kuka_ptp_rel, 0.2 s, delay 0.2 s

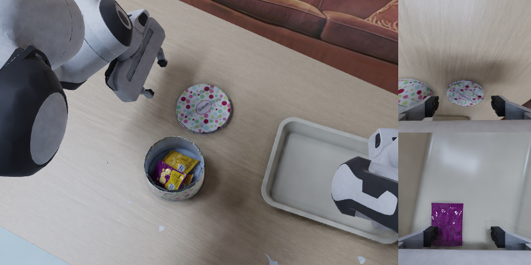R joints -17 34 13 -122 -17 155 -55, 573 -254 37, 3 0 -100, 95 31 3, 77. L joints 7 31 7 -113 -47 130 -5, 586 293 95, 7 -51 -85, 99 14 0, 78. Camera 173 -25 873, 38 19 -90, 44 -90 0

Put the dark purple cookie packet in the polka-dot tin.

R: PTP_REL {A1 -0.22, A2 0.05, A3 0.22, A4 0.12, A5 0.18, A6 -0.35, A7 -0.25}
R: GRIP(78.0)
L: GRIP(77.5)
